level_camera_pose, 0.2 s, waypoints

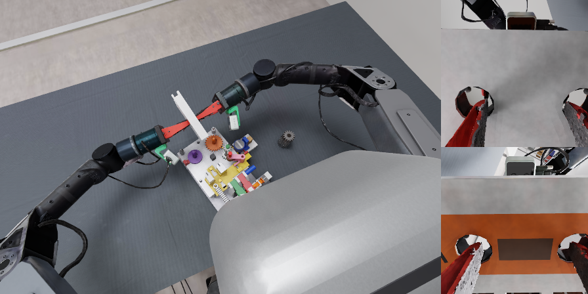R -67 534 305, -82 13 -56, 14 -90 -42, 68. L -96 537 291, 91 -6 42, -14 90 42, 58. Camera 773, 0 93 38, 100 0 0
R483634326418513444514410458068 L476634323591494542486590542058

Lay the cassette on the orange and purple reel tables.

R484633326418513444514410458068 L475634323591494542486590542053
